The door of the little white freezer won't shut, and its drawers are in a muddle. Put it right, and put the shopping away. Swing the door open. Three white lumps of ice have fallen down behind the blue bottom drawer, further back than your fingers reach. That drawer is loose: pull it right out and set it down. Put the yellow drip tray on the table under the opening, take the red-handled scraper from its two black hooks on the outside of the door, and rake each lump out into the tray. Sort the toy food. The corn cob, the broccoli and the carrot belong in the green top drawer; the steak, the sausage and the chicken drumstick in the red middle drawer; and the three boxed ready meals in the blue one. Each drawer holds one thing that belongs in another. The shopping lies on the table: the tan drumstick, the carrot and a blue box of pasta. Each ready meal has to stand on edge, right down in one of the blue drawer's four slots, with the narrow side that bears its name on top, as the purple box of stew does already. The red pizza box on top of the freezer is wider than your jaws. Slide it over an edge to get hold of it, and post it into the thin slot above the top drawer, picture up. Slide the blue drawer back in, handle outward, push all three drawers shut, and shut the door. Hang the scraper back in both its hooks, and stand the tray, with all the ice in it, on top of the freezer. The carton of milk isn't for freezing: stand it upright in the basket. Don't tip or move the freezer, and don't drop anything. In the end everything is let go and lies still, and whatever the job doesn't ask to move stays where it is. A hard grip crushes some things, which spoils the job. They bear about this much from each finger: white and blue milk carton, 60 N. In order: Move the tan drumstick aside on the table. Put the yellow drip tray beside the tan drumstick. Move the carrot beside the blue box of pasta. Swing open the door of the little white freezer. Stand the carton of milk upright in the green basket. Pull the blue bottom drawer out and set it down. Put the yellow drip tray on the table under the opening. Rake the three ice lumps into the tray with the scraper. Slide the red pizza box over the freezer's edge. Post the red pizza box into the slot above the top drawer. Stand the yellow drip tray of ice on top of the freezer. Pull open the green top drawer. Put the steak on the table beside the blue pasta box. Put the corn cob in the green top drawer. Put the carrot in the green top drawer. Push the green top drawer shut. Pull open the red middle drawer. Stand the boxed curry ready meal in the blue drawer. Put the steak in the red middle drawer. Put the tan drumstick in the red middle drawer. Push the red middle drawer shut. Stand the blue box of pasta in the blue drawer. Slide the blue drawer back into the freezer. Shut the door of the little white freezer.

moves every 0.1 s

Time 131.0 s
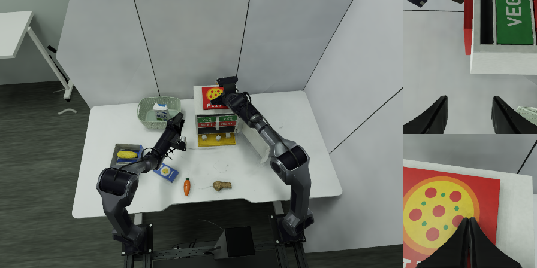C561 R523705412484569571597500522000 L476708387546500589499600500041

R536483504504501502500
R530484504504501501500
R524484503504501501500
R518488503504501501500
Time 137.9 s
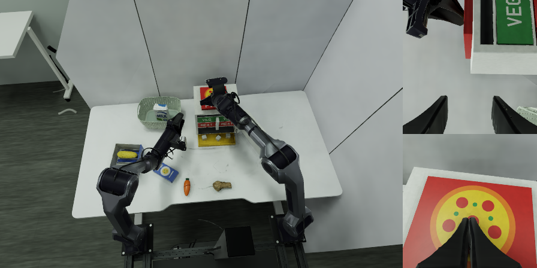C561 R511705413483565574598501522000 L476708387546500589499600500041

R500507500
R500507499
R500507499
R500507499
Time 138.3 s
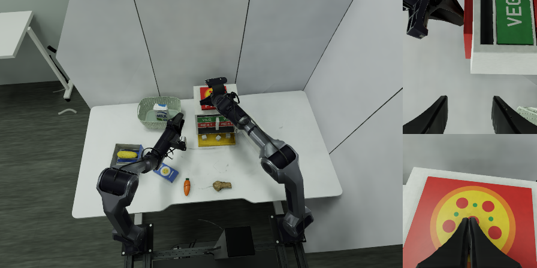C561 R510705413483566574598500522000 L476708387546500589499600500041

R500506499
R500506499
R500506499
R500506499
R500505499
R500505499
R500505499
R500505499
R500505499
R500504500
R500504500
R500504500
R500504500
R500503500
R500503500
R500503500
R500503500
R500503500
R500503500
R500503499
R500503499
R500502500
R500502500
R500502499
R500502500
R500502500
R500502500
R504491499
R507480499
R523479500
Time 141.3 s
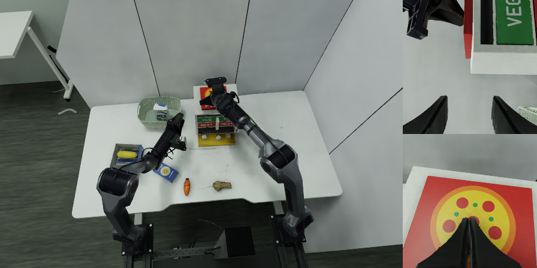C561 R511705413484567573597499522000 L476708387546500589499600500041

R540479500
R553479501503501502500
R562480503504502501500
R550487505504502501500
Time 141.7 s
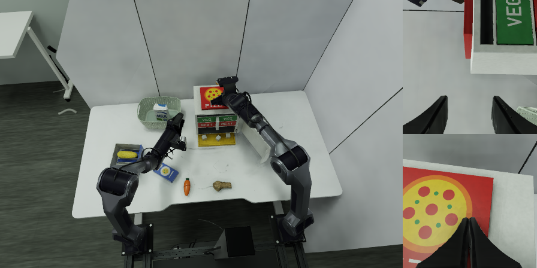C561 R523705412483569571597500523000 L476708387546500589499600500041

R536494505504501501500
R520499503504501501500
R514505502503502500500
R514504503502502499500
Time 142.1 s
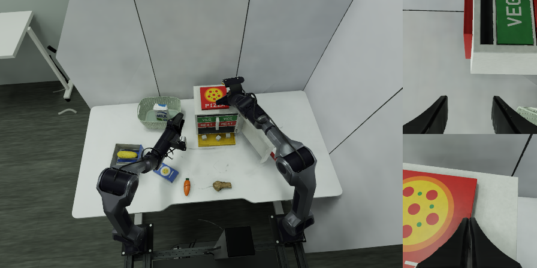C561 R526705413480565573597502524000 L476708387546500589499600500041

R514503503501502498500
R514503502500502498500
R514503501499502498500
R510503501499502498500
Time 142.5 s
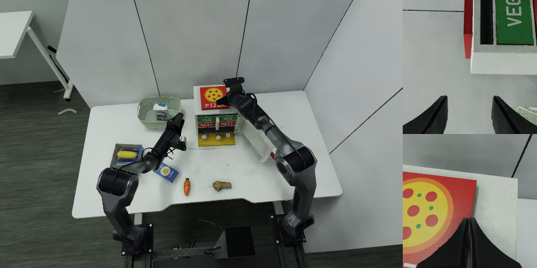C561 R526705413480564574597502524000 L476708387546500589499600500041

R506503501499502498500
R503503501499502498500
R499503501499502498500
R496503501
R493503500
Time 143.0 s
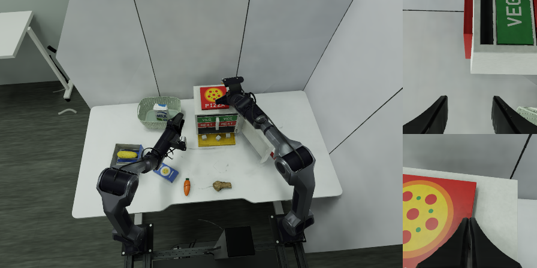C561 R526705414482565574598501522000 L476708387546500589499600500041

R490504499
R487504498
R484504498
R481504497
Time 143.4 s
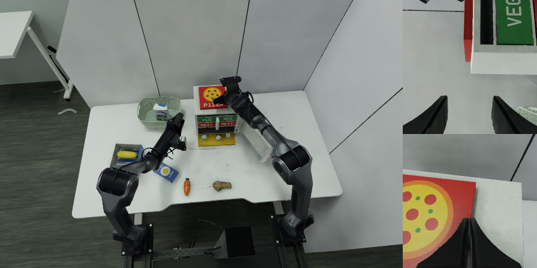C561 R524705415484564575598500521000 L476708387546500589499600500041

R479504496
R478504495
R477504495
R477504495
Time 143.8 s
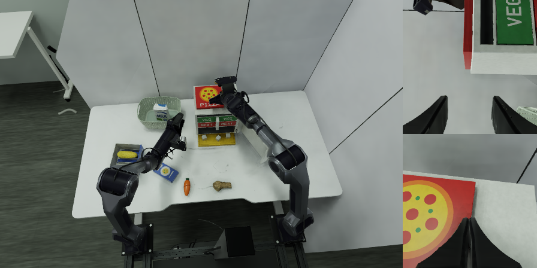C561 R520705415485564575598500521000 L476708387546500589499600500041

R476503494
R476503494
R475503494
R476503494
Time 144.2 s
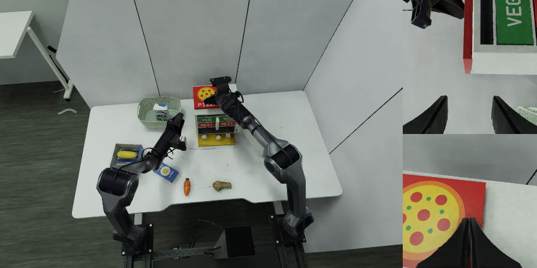C561 R514705415484564575598500521000 L476708387546500589499600500041

R482503495
R488504495
R492504495
R492504495
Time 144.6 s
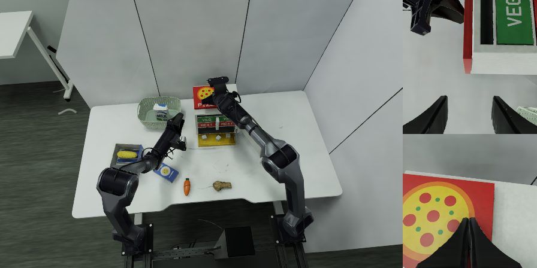C561 R512705415484564575598499521000 L476708387546500589499600500041

R492503495
R492503495
R492504495
R492504495
R492503495
R492504495
R492503495
R492503495
R492503495
R496494497
R500484499
R511481500
R520480501
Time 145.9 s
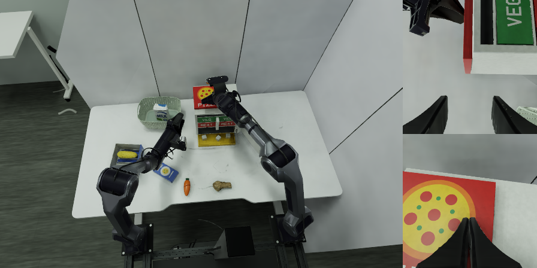C561 R512705414484567573597499522000 L476708387546500589499600500041

R521479501
R526482501
R528484502503502501500
R528486503504502501500
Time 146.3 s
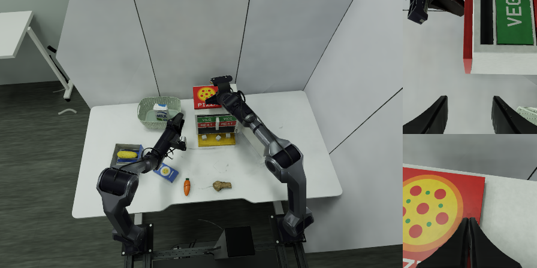C561 R516705413482568571597501523000 L476708387546500589499600500041

R526487504504502501500
R522487504503502500500
R518489504503502500500
R516492503502502500500
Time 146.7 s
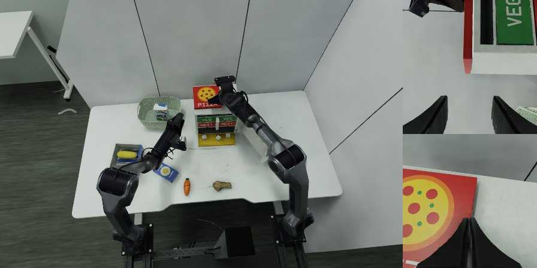C561 R518705414481567572597501524000 L476708387546500589499600500041

R515495503502502500500
R515497503502503499500
R515499503502503499500
R515498503501503499500
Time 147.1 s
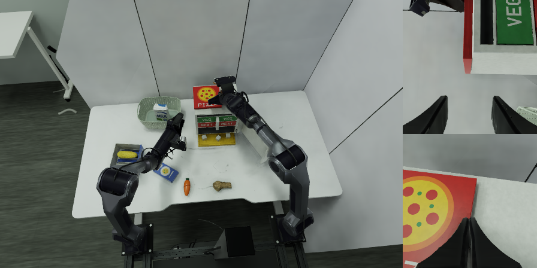C561 R518705414481565573597502524000 L476708387546500589499600500041

R515498503
R515498503
R515498503
R515498503
R515498503
R514498502
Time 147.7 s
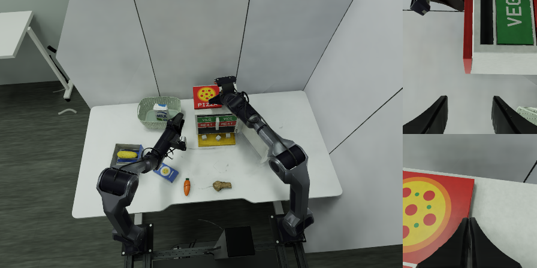C561 R520706414482566573597502523000 L476708387546500589499600500041

R512498502
R505492502
R500500500500500500500
R500500500
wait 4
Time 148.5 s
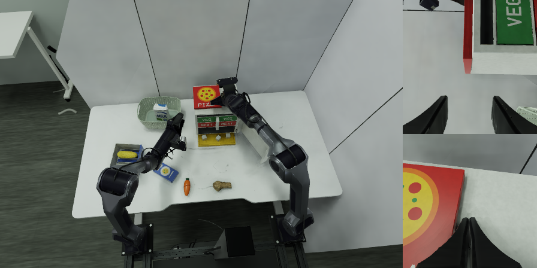C561 R521708414483568572598501522000 L476708387546500589499600500041

hold
hold
hold
R500495501501500500500
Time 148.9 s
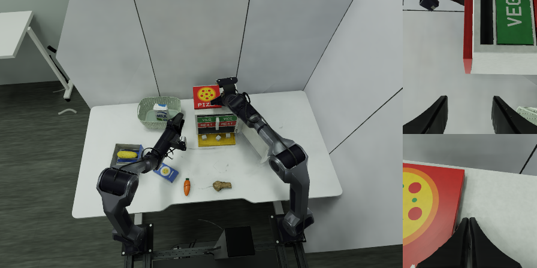C561 R521708414484568571598500522000 L476708387546500589499600500041

R500491501502500501500
R500487501
R500483501503500501500
R500480502504500501500
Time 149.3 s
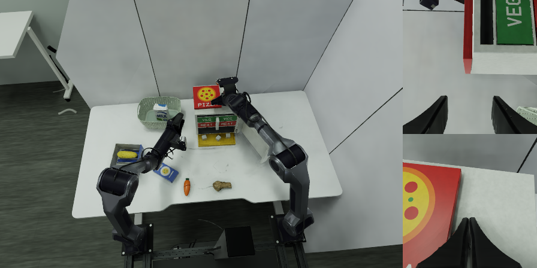C561 R522708414485569571598500521000 L476708387546500589499600500041

R498476502505500502500
R496477502506499502500
R495477503506499502500
R494478503506498502500
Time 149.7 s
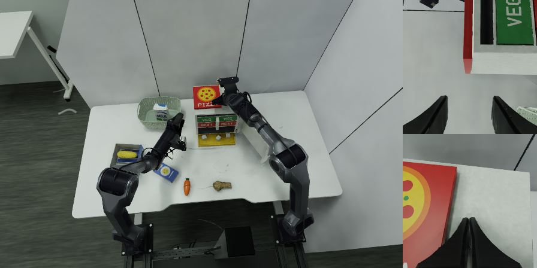C561 R523708414486570570598499520000 L476708387546500589499600500041

R494478503506498502500
R494477503507498503500
R494477503507498503500
R494480503506498503500
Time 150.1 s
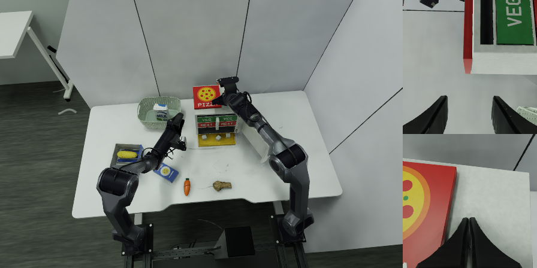C561 R523708414486570570598499520000 L476708387546500589499600500041

R494484503506499503500
R495488502505499502500
R495490502505499502500
R495493501504499502500
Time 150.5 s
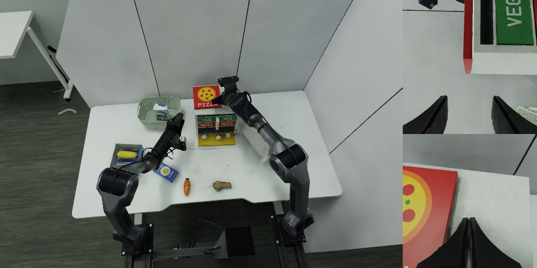C561 R523707415486568572598499520000 L476708387546500589499600500041

R494494500504499502500
R494493500503499502500
R494491500503498502500
R495491500503498501500
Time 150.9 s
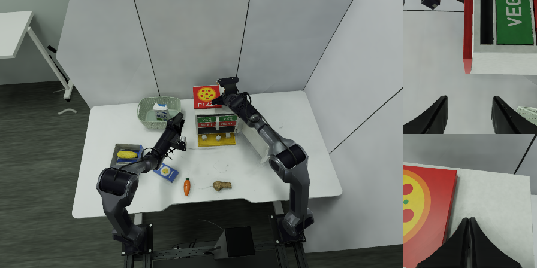C561 R523708415486568572598499520000 L476708387546500589499600500041

R494491500503498501500
R494491500503499502500
R494491500503499502500
R496492500503499501500
R497493499
R498496499
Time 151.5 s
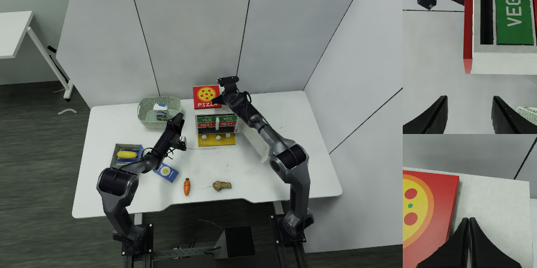C561 R523706415485566573598500521000 L476708387546500589499600500041

R498498499
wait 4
R499501500
R498502500499500500500
R497504500
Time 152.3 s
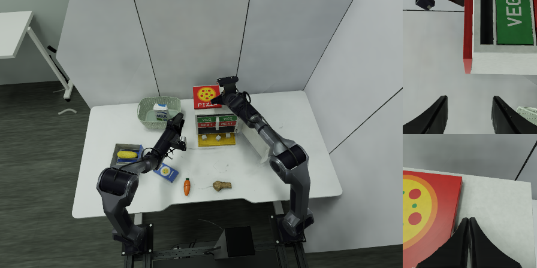C561 R522706415484566574598500521000 L476708387546500589499600500041

R497505500
R498504500
R499504500
R500504501
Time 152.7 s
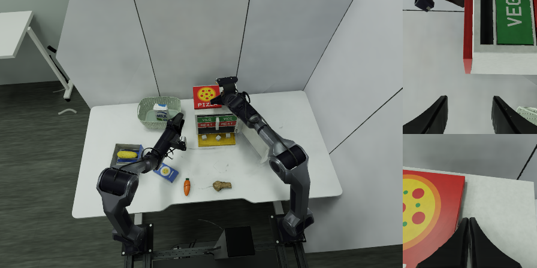C561 R521706414484566574598500521000 L476708387546500589499600500041

R500504501
R497504501
R494504501
R491503500
R490502500
